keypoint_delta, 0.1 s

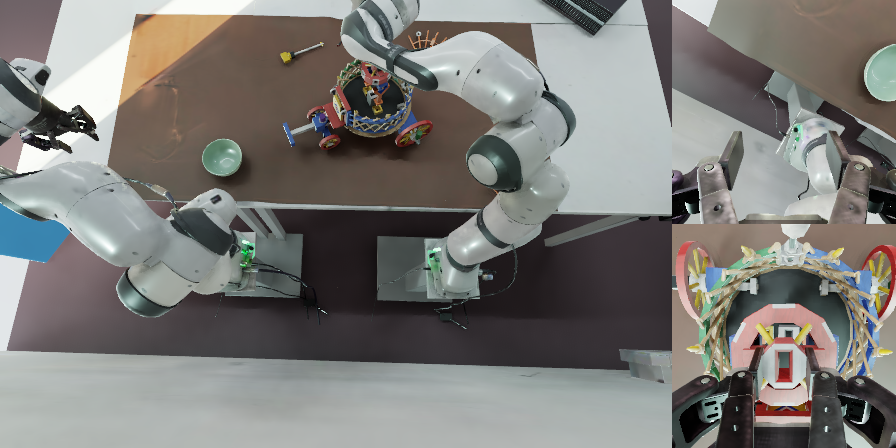R 124 872 725, 20 98 8, 41 0 -91, 35. L -627 774 408, 1 100 1, 88 -1 48, 66. Camera 1142, 0 97 25, 100 0 0

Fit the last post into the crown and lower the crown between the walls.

R505502492510500469481501532 L500500500504500502496500498
